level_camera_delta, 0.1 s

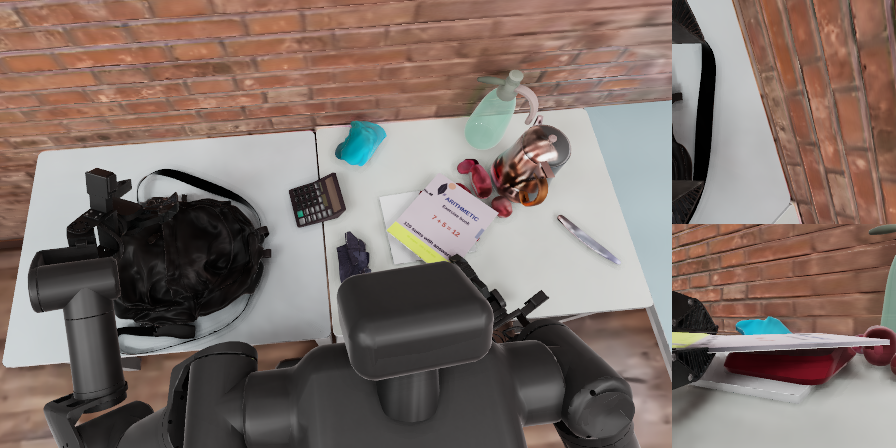R 301 1050 289, -48 13 87, 6 99 -11, 13. L -408 891 423, 22 58 78, 96 2 -28, 108. Camera 1102, 0 94 35, 100 0 0

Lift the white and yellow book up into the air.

R500500500500500500487
